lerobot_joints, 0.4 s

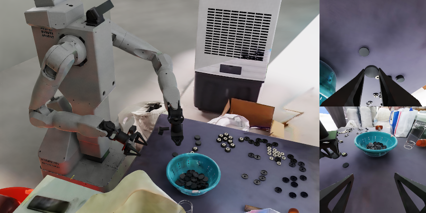R joints 32 -3 -2 125 -3 -25 0, 440 -246 131, 93 -1 -37, -1 -100 1, 89. L joints 59 18 -84 -78 -36 -9 80, 581 -65 73, 8 3 -100, -31 95 1, 32. Camera 973 -1455 1304, -28 78 -56, 94 34 0
{"right_j1.pos": 31.8, "right_j2.pos": -3.1, "right_j3.pos": -2.3, "right_j4.pos": 125.4, "right_j5.pos": -3.3, "right_j6.pos": -25.2, "right_j7.pos": -0.1, "right_grip.pos": 99, "left_j1.pos": 59.2, "left_j2.pos": 18.1, "left_j3.pos": -83.9, "left_j4.pos": -78.3, "left_j5.pos": -35.5, "left_j6.pos": -9.4, "left_j7.pos": 79.8, "left_grip.pos": 35}

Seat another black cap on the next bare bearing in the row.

{"right_j1.pos": 31.8, "right_j2.pos": -3.1, "right_j3.pos": -2.3, "right_j4.pos": 125.4, "right_j5.pos": -3.3, "right_j6.pos": -25.2, "right_j7.pos": -0.1, "right_grip.pos": 99, "left_j1.pos": 60.3, "left_j2.pos": 17.8, "left_j3.pos": -82.0, "left_j4.pos": -69.1, "left_j5.pos": -37.7, "left_j6.pos": -4.3, "left_j7.pos": 77.3, "left_grip.pos": 29}
